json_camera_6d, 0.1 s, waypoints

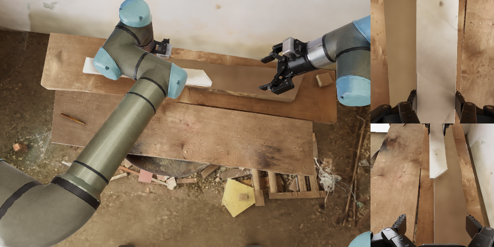R 238 -150 852, -57 16 81, 11 -96 27, 87. L -133 -182 958, -4 28 96, -10 95 -28, 56. Camera 973, 0 -26 -97
{"right": {"position": [0.238, -0.150, 0.852], "rotation": [-0.814, -0.241, -0.528, 0.111, -0.958, 0.266], "gripper": 0.087}, "left": {"position": [-0.133, -0.182, 0.958], "rotation": [0.994, 0.110, 0.005, -0.104, 0.954, -0.281], "gripper": 0.056}}

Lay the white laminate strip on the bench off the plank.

{"right": {"position": [0.239, -0.150, 0.852], "rotation": [-0.817, -0.242, -0.524, 0.111, -0.957, 0.269], "gripper": 0.088}, "left": {"position": [-0.130, -0.183, 0.942], "rotation": [0.994, 0.110, 0.005, -0.105, 0.958, -0.266], "gripper": 0.016}}
